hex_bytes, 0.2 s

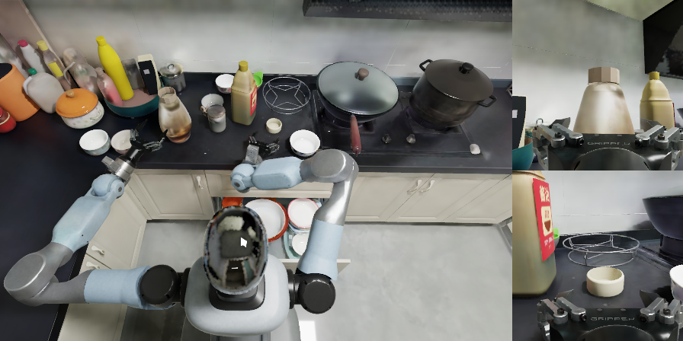R 80 939 817, 34 24 91, 94 0 -35, 93. L -364 822 757, 49 -23 84, 86 1 -50, 99. Camera 980, 2 83 55, 100 -3 0

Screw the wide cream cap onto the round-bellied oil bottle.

7F87FC7FA8087FD7FD1CB8038068147FB807801088
